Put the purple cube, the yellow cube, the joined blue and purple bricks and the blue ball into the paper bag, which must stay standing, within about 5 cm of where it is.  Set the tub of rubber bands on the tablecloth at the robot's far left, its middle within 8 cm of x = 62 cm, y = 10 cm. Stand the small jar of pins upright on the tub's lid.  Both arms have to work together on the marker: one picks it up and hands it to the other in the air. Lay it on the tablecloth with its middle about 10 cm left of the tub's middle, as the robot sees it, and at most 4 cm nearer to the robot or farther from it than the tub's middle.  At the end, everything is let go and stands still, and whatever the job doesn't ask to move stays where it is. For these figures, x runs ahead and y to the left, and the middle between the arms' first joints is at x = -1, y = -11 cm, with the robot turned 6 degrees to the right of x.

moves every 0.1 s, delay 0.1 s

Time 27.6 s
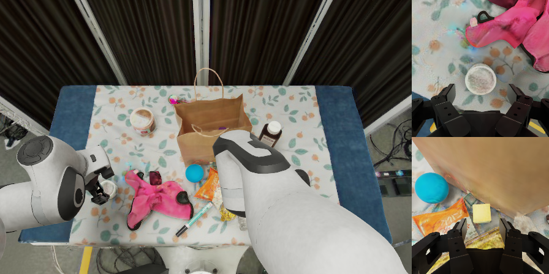C567 R522703309471588537578500562048e539562224 L418704295498600499550500413076e429556219

R490525511 L500531501
R494518510 L500521502
R497512506 L500514502
R500505503 L501504502
R501500503
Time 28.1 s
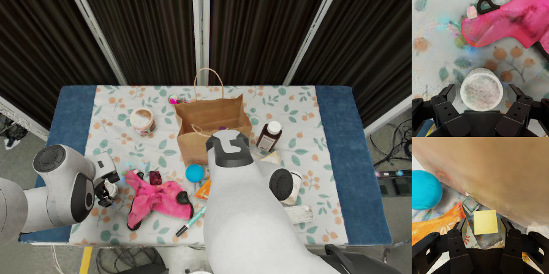C567 R518713312472588537579499561048e524569228 L417716295498600499549500413076e427559234

R501498502501500500460 L502499500501500500460
R500499501500500500460 L502499500500500500460
R500499501500500500460 L501499500500500500460
R500500500500500500464 L501499500500500500460
R500500500500500500470 L500500500500500500460
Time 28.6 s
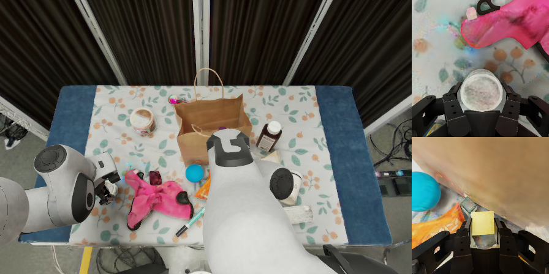C567 R518713313472588538579499561030e523569228 L417716295498600499549500413054e427559234

R500500500500500500470 L500500499500500500460
R500500500500500500470 L500500500500500500460
hold
R502488498 L500489500
R504476495 L500477500
R509453491 L501458503
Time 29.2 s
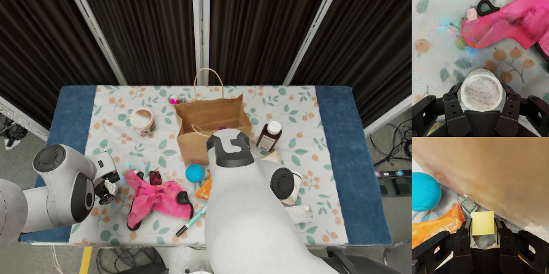C567 R519708312472588538579499561030e529566225 L417712296498600499549500413054e428558230

R512441489 L503448505
R520434491498502499490 L510451524
R525433493496504498490 L517459541
R531426498492509496490e559491422 L523476557
R535403502490513494490e547495408 L524485559
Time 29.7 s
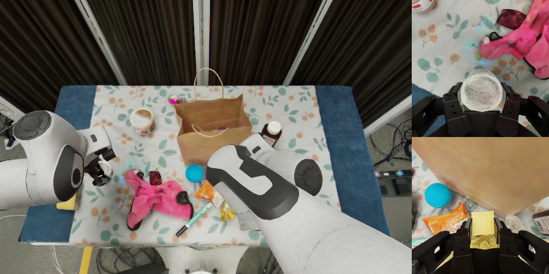C567 R525688310471589535580503560030e553557209 L424689311498600500549501413054e431556218

R539385508487518490490e532497409 L522495560
R549380512483522484490e513499424 L522499560
R543386527480526478490e491499463 L523505561
R532395542478529476490e477499504 L522507561
R499423550479528479490e468501545 L520506555
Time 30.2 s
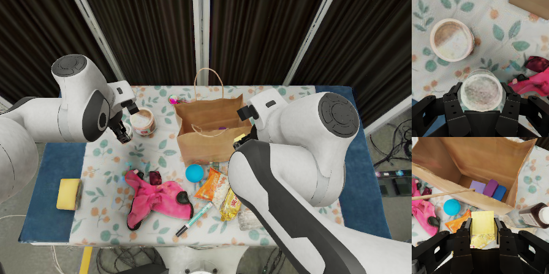C567 R529651318481596521590509542030e559556199 L437689342499600500549500413054e432562241

R465453553482523484490e465506572 L518504549
R443491540487515490490e468511572 L511502534
R442510525490511494490 L506501523
R464509510495507497490 L501501509
R479502506498503499490 L500500503
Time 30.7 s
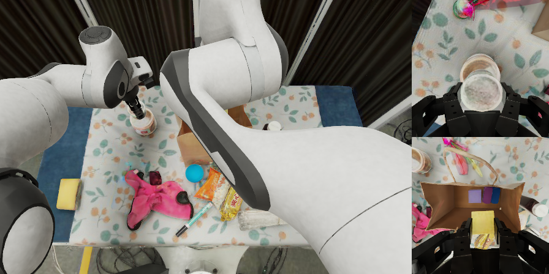C567 R507644334500600501599499515029e547559220 L443691358498600499549500413054e433569255

R492499503
R497500501
hold
hold
hold
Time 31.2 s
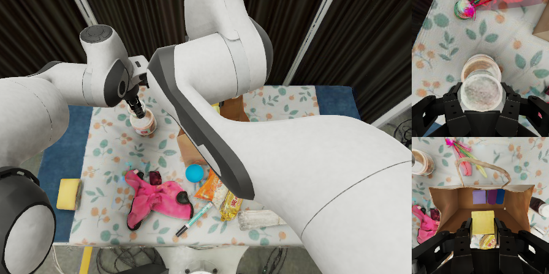C567 R506644334501600500599499515029e546561224 L443691358498600499549500413054e433569256

hold
R499511500 L500510500
R498524500 L500521499
R497546501 L500524500
R496558501 L500518501
R496566501 L499504501
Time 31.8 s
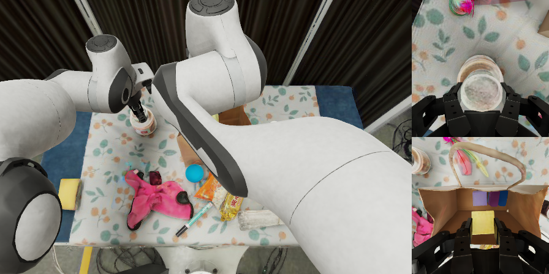C567 R505660334500600500599500514029e545563228 L443699357498600499549500413054e433571258

R496567501
R497563502 L499499500501500500524
R498560502 L499499500500500500524
R498543502 L499499500500500500524
R499531501 L499499500500500500517
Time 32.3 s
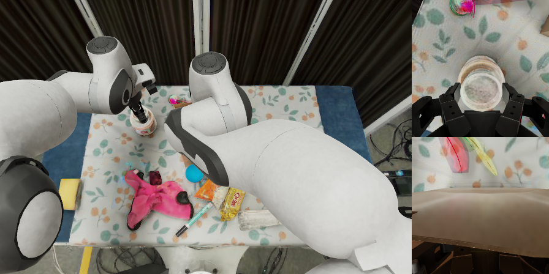C567 R504692334500600500599500514029e541568238 L443699358498600499549500413069e433572259

R500516501 L500500500500500500508
R500513501
R500507501
R500503501
R500499501500500499520
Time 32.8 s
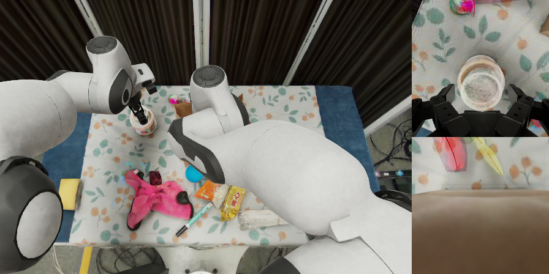C567 R503697334500600500599500514029e540571242 L443699358498600499549500413078e433572259

R500499501500500499520
R500500500500500500520
R500501501500500500514
R501501500500500500506
hold
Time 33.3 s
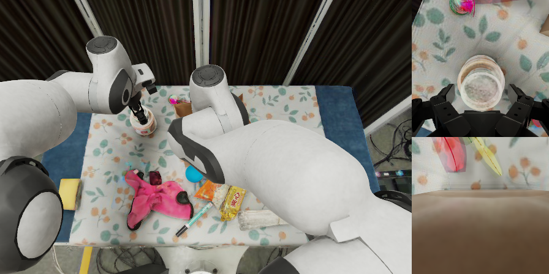C567 R504697334501600500599499514049e540571241 L443699358498600499549500413078e433571258

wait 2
R499487500 L500489500
R500474500 L500478500
R501450499 L499460492498495497467
R502438498 L498450484496490495467
R503430498 L493450468493484491470
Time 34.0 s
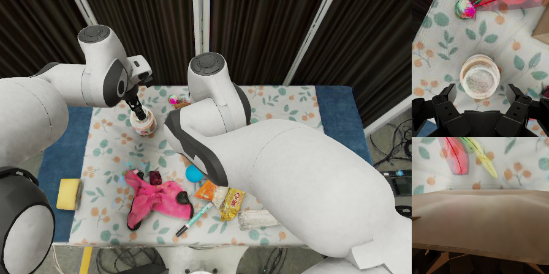C567 R504680335501600501599499514049e542567235 L443685356502600497556496417064e432567251

R504430498 L492454456491479489480
R501431496499502500487 L491464447490476487489
R497431494499504500487 L491468447490476487500
R490434482499508500489 L491473444490476486500
R485437473499512500500 L490474443490476487500
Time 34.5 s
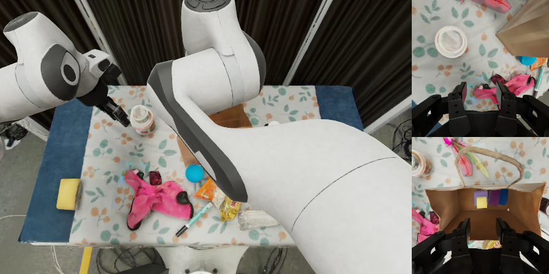C567 R503643332500600501600499508036e546560220 L438665331529594485581467451044e430558229

R483453454500514500500 L490478446492481489500
R484467443500516500500 L492480452494485492500
R489500435500517500500 L495488467496490495500
R492520435500518500500 L497492477497494497500
R497545443500518500500 L500498490
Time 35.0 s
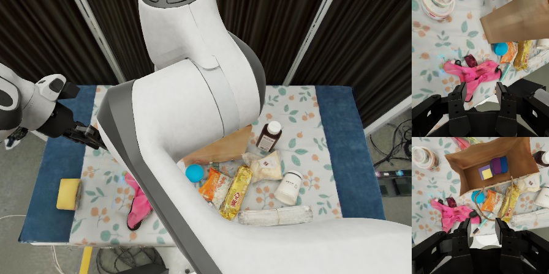C567 R495632303501600500598499478036e550556201 L434656310546588486584452476044e430555211

R498553451500519500500 L500500496
R501561463500519500500
R502564470501518500500
R504567478501518500500
R504568482501518500500
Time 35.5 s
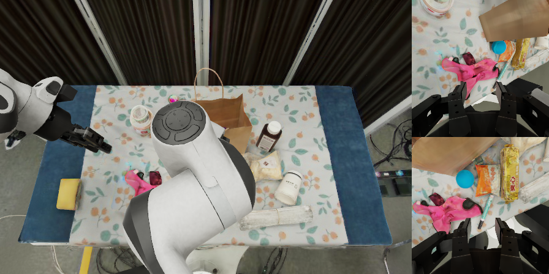C567 R495660285501600499586498449036e552556191 L434655310546587485584451477044e430555209

R504570488501516500500
R504571490501515501500
R505562492501512500500
R505553495501509500500
R502533498500506500500
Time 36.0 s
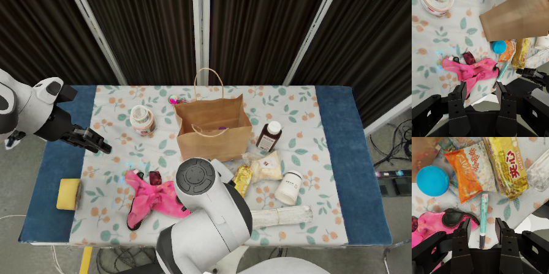C567 R497697277501600500568499427036e546556205 L434656309546587485584452477044e430555209

R502521499500503500500
R501506500
hold
hold
hold
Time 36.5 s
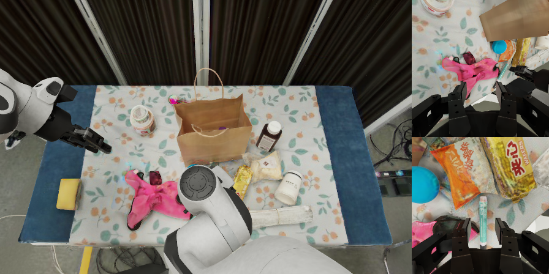C567 R497702277501600500566499425036e543558214 L434656309546588485585452477044e430555209

hold
R500511499
R500522499500499500500
R499533500
R500534502
R500524503
R499515502
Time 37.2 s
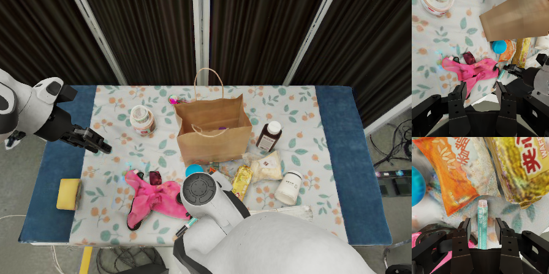C567 R498716277501600499567499426036e540562224 L434656309546588485585452477044e430555209

R499504501
hold
R501500501500499500464
R501500501500499500464
R500500501500500500467
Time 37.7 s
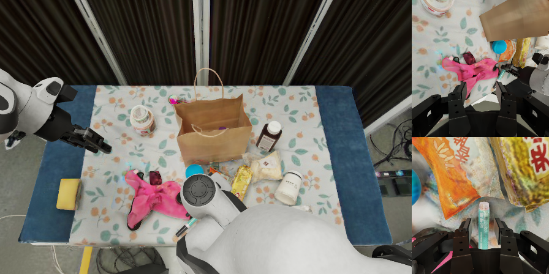C567 R497717277501600499567499426024e539563227 L434656309546588485585452477044e430555209

R500500500500500500476
R500500500500500500484
R500500500500500500485
R500500500500500500485
R500487500500500500485
R500474500
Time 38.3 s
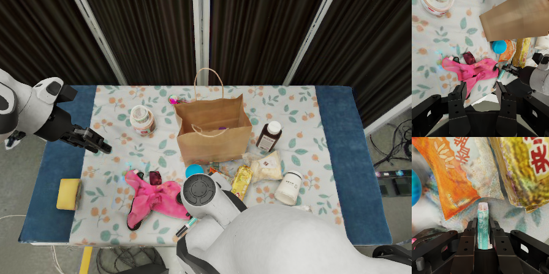C567 R497716277501600500567499426015e541562222 L434656309546588485585452477044e430555208

R499450500502497502490 L509498495
R497437500503494505490 L517497489
R489434508507487513490 L532494479
R481437515510481520490 L540493474
R476446522512478524490 L548493470
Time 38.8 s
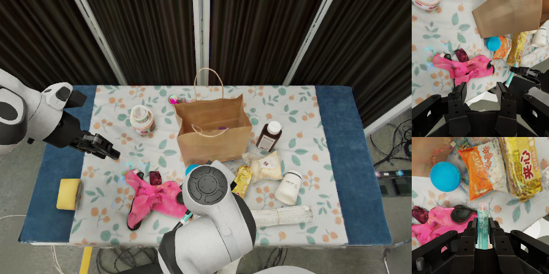C567 R492686282484598509578519440015e548556200 L445653302546588485585452477044e432556199

R475448524513477524490 L550492468
R470447527513478523490 L545493471
R468447529512480522490 L539493475
R475462522507486515490 L527495484
R485478514504492508490 L520496489
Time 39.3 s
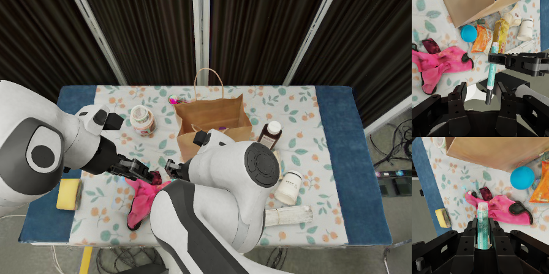C567 R480661295446583517579556476015e556555194 L466650287545588485585452477044e435560181

R493495504501497502490 L509498496
R496497501 L503499499
hold
hold
hold
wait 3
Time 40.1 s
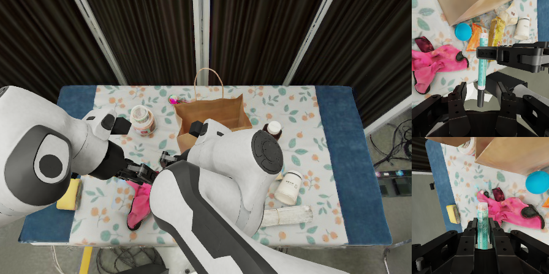C567 R478660296444581516579558478015e556555195 L468650286546588486585452477044e435561179

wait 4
L505508499
L510516498
L513524497
L513525497
L509518498
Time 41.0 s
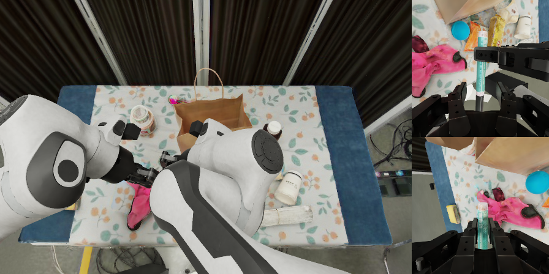C567 R478660296444582516579558478015e556555195 L473657285546587485584451477044e434561180

L507512500
L503505501
L501502500
L499501500501500500460
L499500500501500500460
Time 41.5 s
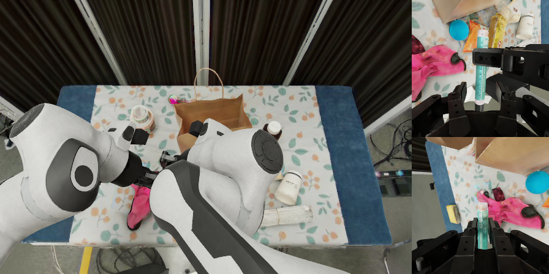C567 R478660296444582516579558478015e556555195 L475660285546587485584451477042e434560182

L499500500501500501460
L499500500500500501469
L500500499500500500478
L502499499500500500485
L502499499500500500485
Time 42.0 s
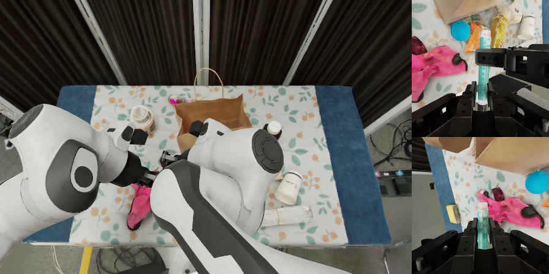C567 R478660296444582516579558478015e556555195 L474660285546588486585452477015e435560182

L502499499500500500485
L502499499
L502499499
L502499499
L502499499
L502499499
L502499499
L502499499
R500500500500500500535 L502499499
R500500500500500500535 L502499499
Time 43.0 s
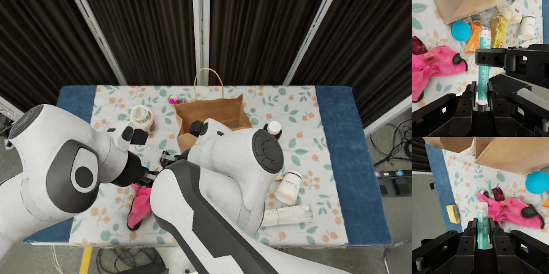C567 R478660296444582516579558478015e556555195 L474660285545588486585452477015e435560181

R500500500500500500535 L502499499
R500501500500500500527 L498501501
R507491498500500500519 L497502502
R513482497500500500510 L497502501
R532475491502499496533 L490505509500501501490
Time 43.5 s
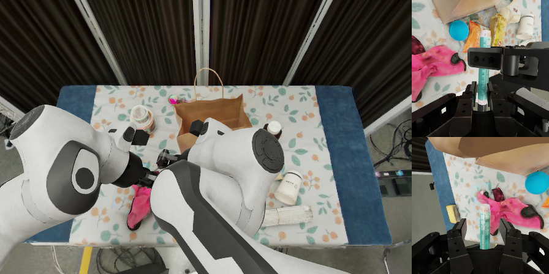C567 R480657296444582516579558478050e558556192 L475660285546588486585452477015e435560184

R546478487504497492530 L482508516501502502490
R548511487507496484531 L467514530502504504490
R541540490508495480525 L459518537503506505490
R520566498510495476517 L453521543503507507490
R505567505511494476508 L452522544503508508490
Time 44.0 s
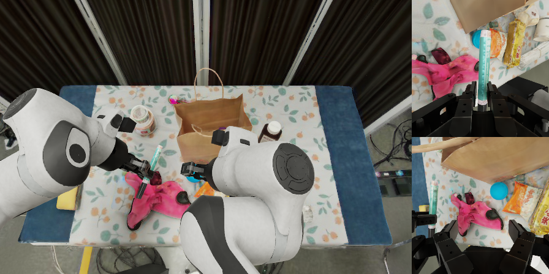C567 R500666291468592523593535492081e559557185 L457668300538592486586460468015e434557199

R489564512511494476500 L452521545504509509490
R486563517511495477500 L451521545505509509490
R484553522510495480500 L452523545505509510490
R482547519508495483500e503515587 L453523545505509510490
R479546517508495486500e510517587 L474513527502505506490
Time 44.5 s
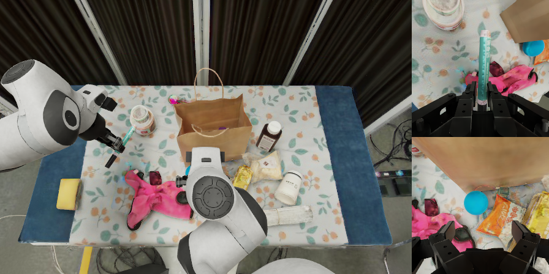C567 R496688297495594533600505502081e545557207 L432680323519598491585479451015e430557226

R480545518508496488500e513520587 L474515527502505505490
R485540523509496490500e513522579 L467520535504508508490
R489528522509498494500e512519560 L459535551505508510490
R493517518508499497500e508514539 L465543551504508508490
R498506511505500499500e505507517 L485540544504507507490
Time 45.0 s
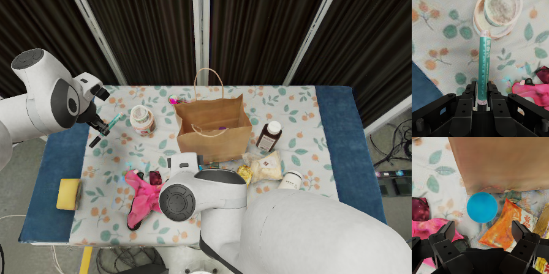C567 R490701301503592539600494506081e547561226 L415695343505600496580493440015e426565246

R502499502 L496537538503505506490
R502497499 L504529525501503504490
R503500500 L504521517501502502490
R503500500 L500506506
R503500500 L500499502
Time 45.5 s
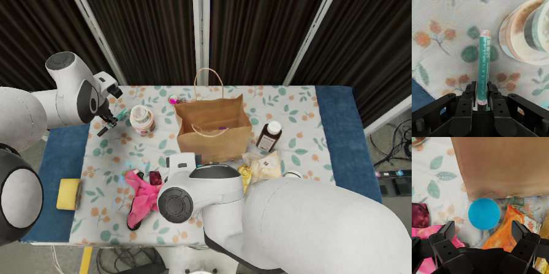C567 R490700302504591540600494506081e548563230 L415708355499600499576500435015e424574262

hold
hold
hold
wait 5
R500510505 L501509501
R501519509 L503517503
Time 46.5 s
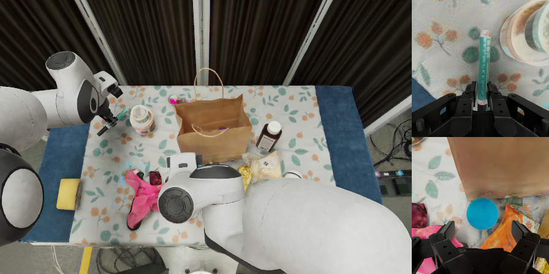C567 R490701302504591540600493506081e548563231 L415708355499600499576500435015e424575262

R500530514 L503522505
R499531515 L502520505
R498522512 L500513503
R498514507 L499511502
R499505503 L500507502
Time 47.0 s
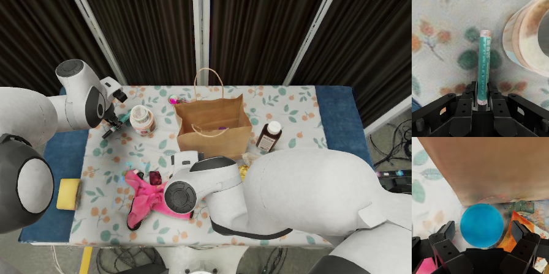C567 R491713307504592540600493506081e550571244 L417717356499600498576500435015e424578266

R499503501 L500503502
R499501501500500500460 L500499502500500500521
R499501501500500500460 L499499502500500500521
R499501501500500500460 L500500500500500500521
R499501501500500500460 L500501500500500500512
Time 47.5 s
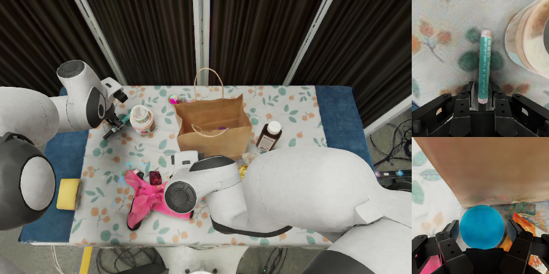C567 R491713308504591540600493506060e550572245 L416718356499600499576500435033e424579267

R499501501500500500460
R499502500500500500460
R499502499499500500460
R499502499499500500460
hold
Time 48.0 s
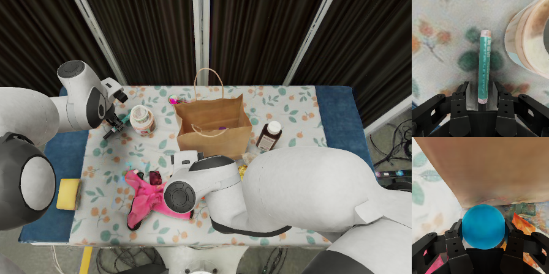C567 R491713308504591540600493506052e550571244 L416718356499600499576500435036e424579267

hold
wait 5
R499489497 L500489500
R499477494 L500478500
R491457486 L498458494500500500540
R485446481 L497447488500500500540
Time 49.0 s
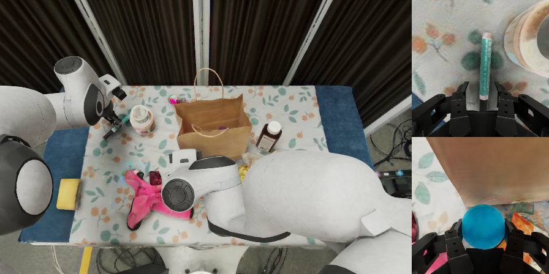C567 R489705306504592539600494506052e548567236 L416710357498600499576501435040e425575261

R475440481 L492443475499500500540
R473439486 L489444468499500500537
R475438499 L487453466500500499528
R477437508 L489459468500500499519
R482437521496499500490 L493474476500500499510
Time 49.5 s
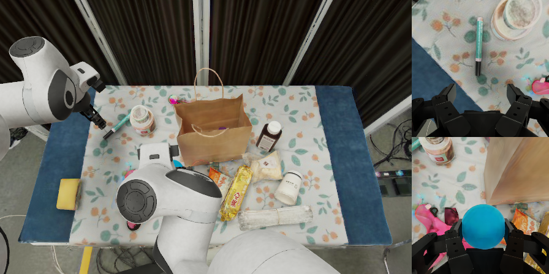C567 R474673302504591540600493506052e542558211 L410682343498600499577501436083e426562242

R487440527492499500490 L496482484
R499442535489498500490 L499494492
R504444537488498499490 L500499496
R521451537486498500490
R534456536486498500490
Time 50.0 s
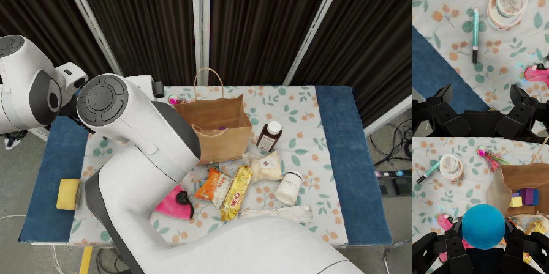C567 R474644320502597523599495510052e543558212 L408678339498600499577501436084e427559235

R551467531487497501490
R555474525488498500490
R553483518490498500490
R547485516492498500490
R531490509496499500490
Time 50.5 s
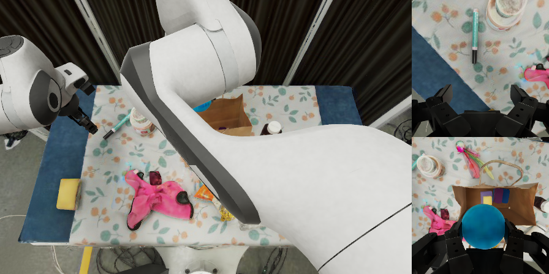C567 R502632333501600503599499514052e549559221 L409678339499600499576500436084e427559235

R519493505498500500490
R505496500
R503498499
R501498500
hold
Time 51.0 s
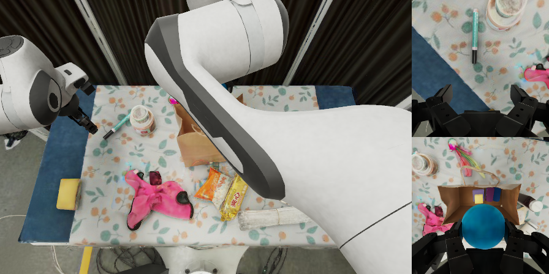C567 R507631335500600501599500514052e551560223 L409678339499600499576500435084e427559235

R500498499
R500498499
R501498499
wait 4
R500511500
R500522500
R501541501
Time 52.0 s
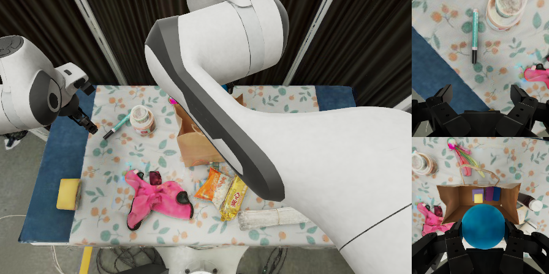C567 R507634334501600500599499514052e551560224 L409678339499600499576500436084e427559235

R502551501
R503561502
R502563502
R501564503
R501564503
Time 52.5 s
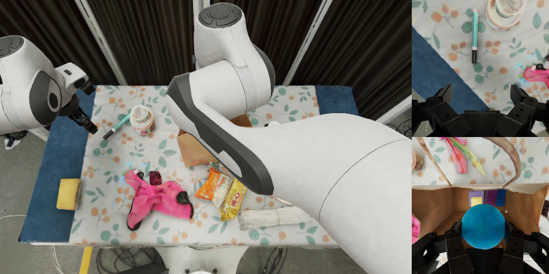C567 R508665334500600500599500514052e553563230 L409678339499600499576500435084e427559235

R501558503
R501553503
R500537503
R499526502
R500515502
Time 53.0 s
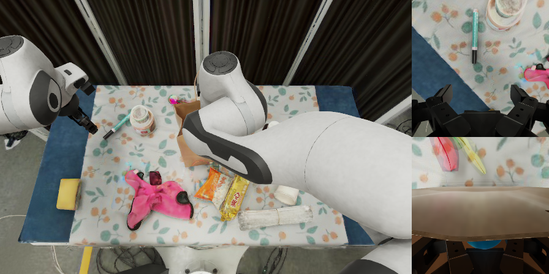C567 R509688334500600500599500514052e556569241 L409678339499600499576500435084e427559235

R500512502
R499508502
R499504502
R499500502500500499521
R499500501500500499521e495499499
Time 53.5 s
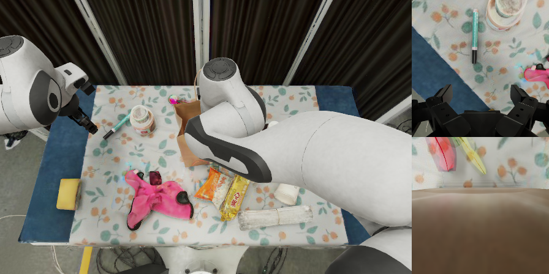C567 R509691334500600501599500514052e556570243 L409678339499600499576500435084e427559235

R499501500500500500521e495499499
R500500500500500500515
R501499500500499500506
hold
hold
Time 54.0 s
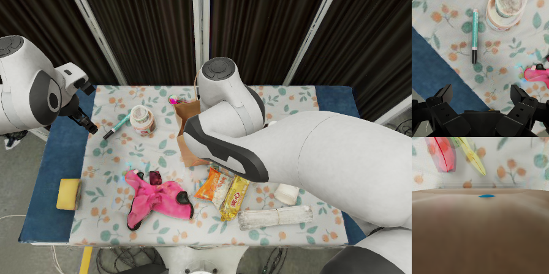C567 R509691334501600501599499515073e555570243 L409678339499600499576500435084e427559235

hold
hold
hold
R500488500
R500476500
R500455500
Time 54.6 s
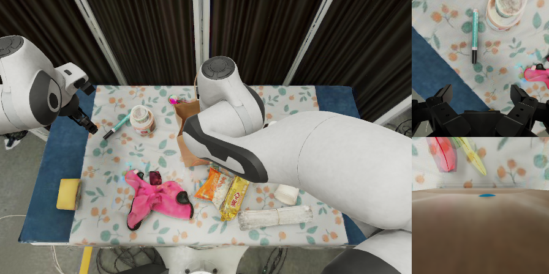C567 R509687335501600501599499515073e555568240 L409678339499600499576500435084e427559235

R499444499
R499436499
R498434498
R498434499499500501512
R499434499499500501512
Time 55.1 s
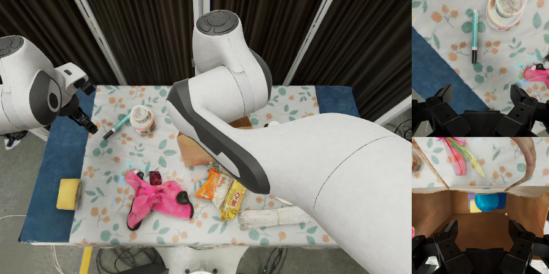C567 R508654334501600501599499514075e552562228 L409678339499600499576500435084e427559235

R500440500499500500510
R501445500
R500461500
R501473500
R501491500
